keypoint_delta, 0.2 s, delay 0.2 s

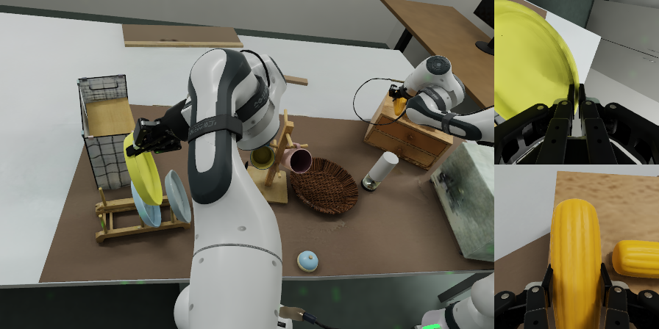R 776 719 1103, 26 79 55, 91 -3 -41, 45. L -146 542 487, -76 64 -14, -55 -74 -39, 7. Camera 966, 14 74 66, 98 -18 0

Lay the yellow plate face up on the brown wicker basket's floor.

R537507560536504478464507509 L562490487507510502499498500
